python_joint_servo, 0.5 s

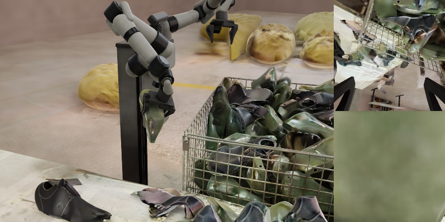R joints -37 142 -54 -138 6 -48 -75, 140 -347 324, -48 12 -87, 75 57 -34, 82. L joints -91 55 -36 -119 -62 -86 0, 341 25 573, 13 -45 -88, 89 44 -9, 89. Torso joints 600. Base. Camera 662 -1736 881, -30 89 -34, 95 32 0
right.servo_j([-0.654, 2.474, -0.937, -2.404, 0.113, -0.837, -1.305])
right.gripper.move(0.082)
left.servo_j([-1.580, 0.967, -0.632, -2.070, -1.083, -1.508, 0.002])
left.gripper.move(0.089)
torso.move(0.600)
base.move(0.000, 0.000, 0.000)

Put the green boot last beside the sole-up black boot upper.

right.servo_j([-0.520, 2.394, -1.082, -2.456, -0.408, -0.570, -1.212])
right.gripper.move(0.042)
left.servo_j([-1.583, 0.968, -0.632, -2.070, -1.089, -1.506, 0.009])
left.gripper.move(0.090)
